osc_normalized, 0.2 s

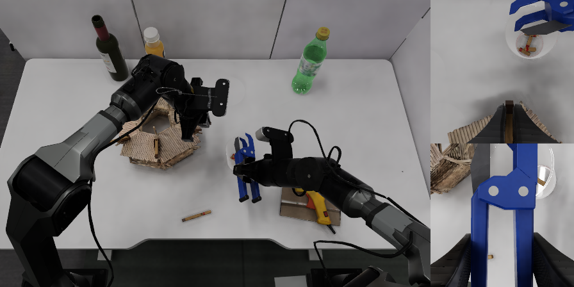R 257 -84 139, 31 50 -81, 8 -86 -50, 46. L 363 18 183, 9 -31 -95, -98 14 -14, 6. Camera -5 -8 859, 42 0 -91, 1 -100 0

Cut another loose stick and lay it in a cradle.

[0.000, 0.000, 0.000, 0.000, 0.000, 0.000, 0.07, 0.004, 0.007, -0.030, 0.013, 0.004, -0.001, 1.00]
